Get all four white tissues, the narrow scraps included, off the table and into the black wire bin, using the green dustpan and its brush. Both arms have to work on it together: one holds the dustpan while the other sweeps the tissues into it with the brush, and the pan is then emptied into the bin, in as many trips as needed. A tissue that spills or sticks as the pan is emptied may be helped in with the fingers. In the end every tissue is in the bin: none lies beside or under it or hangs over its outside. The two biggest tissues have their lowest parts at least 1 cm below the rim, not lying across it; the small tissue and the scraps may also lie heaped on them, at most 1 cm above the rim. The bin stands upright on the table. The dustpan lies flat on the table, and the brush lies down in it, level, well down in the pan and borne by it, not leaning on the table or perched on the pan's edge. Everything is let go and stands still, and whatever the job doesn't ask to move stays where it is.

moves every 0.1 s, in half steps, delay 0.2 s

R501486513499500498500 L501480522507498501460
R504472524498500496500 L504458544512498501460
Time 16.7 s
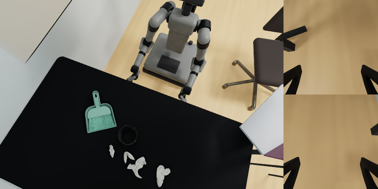C570 R460848383460567437409481538090e515793487 L583845326482566427412522542089e624793437

R504468533498500495500 L503446551512498503463
R506486528 L513472538509498500483
R510488526500500496500 L512474541509498500500
R510478528499500494500e514510527 L511464550513498501500e499512527
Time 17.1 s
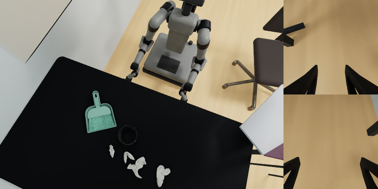C570 R460841387460565436410482539090e516795492 L582836334481571432411517543037e625794441

R508468534499500494500e514510531 L508450553514498502500e494512527
R506482524 L502466534511498504500
R510484522499498494500 L497470538511500504500
R510478528499498492500 L501464552515498504500
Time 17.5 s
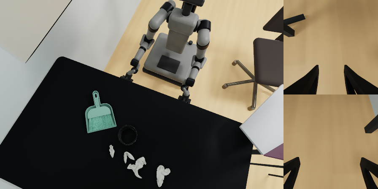C570 R461835392461565435410485540090e517796497 L585828342483576437410514542037e626796445

R508470534498500495500 L498448555513498505500
R512484521 L497464537508500503500
R512484523499498494500 L501466537510500502500
R512476527499498492500 L503460547514498502500
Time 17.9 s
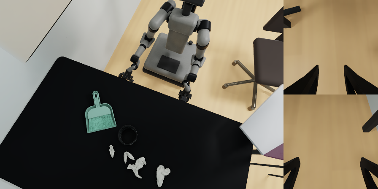C570 R461829397462564434409488541090e519796502 L584820351481581444410508542037e625796447

R508466534498498495500 L500442548511498504500
R513478520499498494500 L504458533507498501500
R511458524498498495500 L509442529501502502500
R507466516 L500448520505500498500
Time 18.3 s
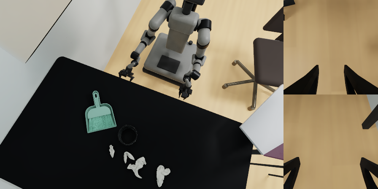C570 R462826403464565433409491541090e521793507 L584813360479584450409502541037e625792448

R509458529496498495500 L500450515497504503500
R513472518498498495500 L500472511
R507488510 L497488508
R511506500
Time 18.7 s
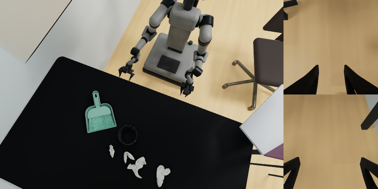C570 R462818408464563431409493541090e523786510 L585805363477583449409501542037e627786450

R508504499
R510504498
R508504499
R505502498
hold
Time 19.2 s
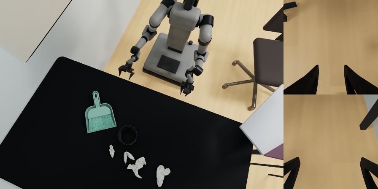C570 R463818407465564431409494541090e523786511 L585805363477583450409501542037e627786451

hold
hold
hold
hold
hold
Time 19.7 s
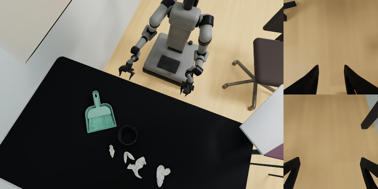C570 R464819408466564432409495541090e523784511 L585805363477583450410501543037e628785451

hold
R499478503 L497468503
R501458506500496500500 L494442507496504502500
R501462506 L497446503501500497500
R497458508 L496436502
R496450511498498501500 L495428504497502499500
R496458506 L494440505503502497500
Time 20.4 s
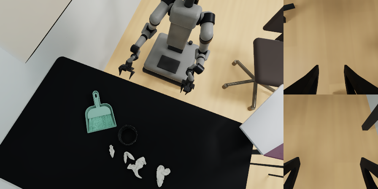C570 R464814408468565431408496539090e523778512 L584798364476584451410500544037e628778452

R495454509 L494438505499502498500
R497468508 L495454504502500495500
R499458507498498501500 L495440504
R498448510498496501500 L494430505497502499500
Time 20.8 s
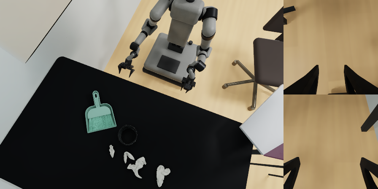C570 R464807409469564430407496538090e523768514 L582788366475584452411500545037e628768452

R496456506 L497444503503500497500
R494454507 L495436504
R498450510499498503500 L492428506497504499500
R498456505e495434509 L494440505500500496500
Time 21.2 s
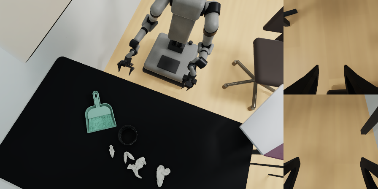C570 R464801410471565429407497536090e523757515 L582780367475585453411500546037e628759452

R496454506499496503500 L494438505499502498500
R497470508 L496454506505500496500
R496454506 L496442506
R499448507498498501500 L492430506497502499500
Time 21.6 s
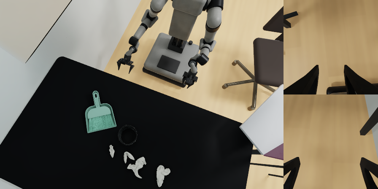C570 R464795411472564428406496534090e522747517 L580770368475585453412500547037e628749453

R499456503 L495442504500500496500
R498454505 L495436504
R499450512498498501500 L495430504497502499500
R500456504 L495442504503500497500
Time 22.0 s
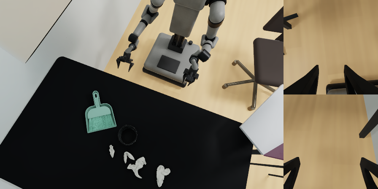C570 R464789413473564428406498533090e522737517 L579762369475585454412501548037e628739453

R496454506499496503500 L494438505499502498500
R496468506 L494454505503500497500
R495454504 L495440504
R499448507499498503500 L494430507497502499500
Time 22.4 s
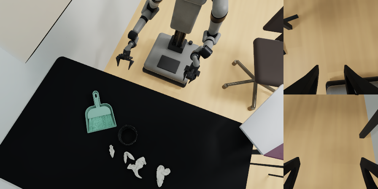C570 R464782414475563427405498531090e522727518 L578752370475586455413500549037e628729454

R497454503 L495442504501500497500
R496454506497496503500 L494436505
R499450512 L494428505497504499500
R498456505 L493440503502500495500
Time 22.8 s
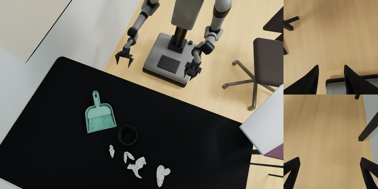C570 R464776415476563426404498529090e522717518 L578744371475586456413500550037e627719454

R498454505499498503500 L492438506499502498500
R498468505 L497454503502498495500
R499454503496496502500 L496436502502500495500
R499446507 L492428506498504501500
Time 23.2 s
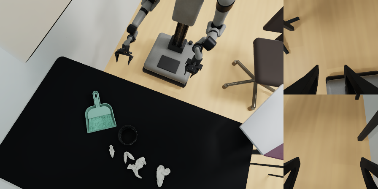C570 R464770416477563426404498528090e522707518 L577734372475586456414501551037e627709454

R498454501 L494440505501500497500
R496454506499498503500 L494436505
R498448510501496502500 L494432507497502499500
R500452500 L495442504503500497500
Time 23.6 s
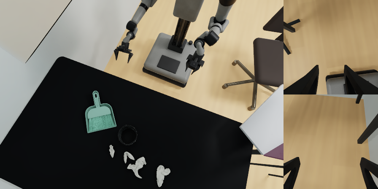C570 R464764418479563425404499527090e522697518 L575725373475587457414501552037e627699455

R498450501497496503500 L493436503499502498500
R500468504 L494454505503500497500
R498454501 L495440504502500495500
R501448506498498501500 L495428504497502499500
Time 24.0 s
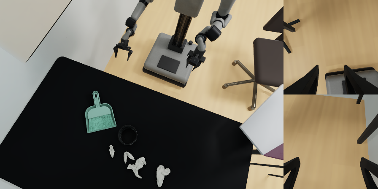C570 R464757418480562424403498524090e521687517 L574716375474587458415500553037e627690455

R499452498 L495440502501500497500
R499452503496496502500 L494436505
R501448506 L492430508497504499500
R502454499 L495438502500500496500
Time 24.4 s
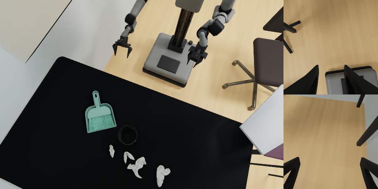C570 R464752420482563424403499523090e521677516 L573707376474588460415500553037e627680455

R499454503497498503500 L495436502499502498500
R502468504 L496454502502500495500
R502454499496496502500 L495440502
R503446501 L492428506497502499500
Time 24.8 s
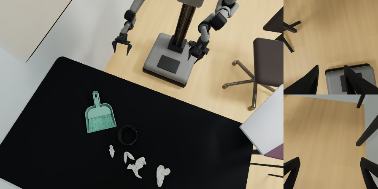C570 R464745421482561423402498522090e520667515 L572698377474588460416500554037e626670456

R498452496 L495438502501500497500
R498452501496496502500 L490436507503502497500
R503444503 L487430510499506498500
R504452498 L489440505500504496500
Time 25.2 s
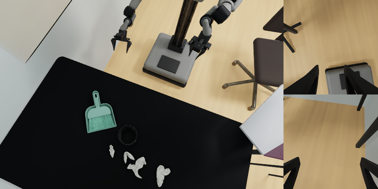C570 R464739422484562423402499520090e520657513 L571689378474589462417500556037e626660456

R500452500497496503500 L484452507500508496500
R502448504 L475458509501514497500
R502438504496494502500 L460470513497526499500
R498446514 L450486516497532499500
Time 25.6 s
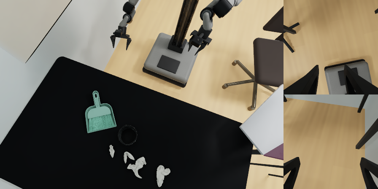C570 R465730421486560421401499517090e519649514 L567681381471589464421499561037e628651454

R499452518500496500500 L441496520496538502500
R504450514 L444504521496540502500
R501448513498496501500 L444502521496540502500
R501450513 L446502517496538502500e521460443
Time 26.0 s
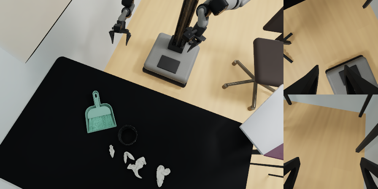C570 R464719423488559420401499514090e520647521 L556680385462588471438499579037e633646445

R503452512500496500500 L446500515495538502500e513458442
R503450512500494500500 L444502516495538502500
R500446511 L446500515495540502500
R500448511498496501500 L446498511492540501500
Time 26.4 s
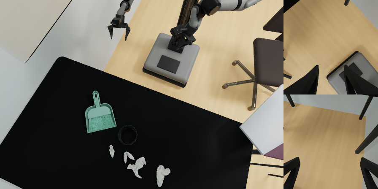C570 R464709425490559420401500512090e520645527 L543682391452586483462498593037e637638433

R505448511497494499500 L451498513492538501500
R506448513 L455498518494538501500
R508452514498492501500 L469498525493538499500
R515458515498490501500 L477496528492538497500
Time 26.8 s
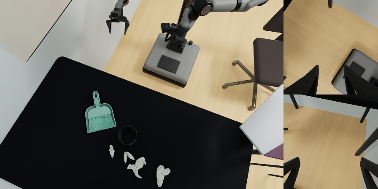C570 R464699427493558419400500509090e520642533 L533683397448585495489499599037e635629422

R516468521498488501500 L483496531494540496500
R522470521497486499500 L487498530493540494500
R526482524496482500500 L488498527493538494500
R532486523495480502500 L485496531493538494500
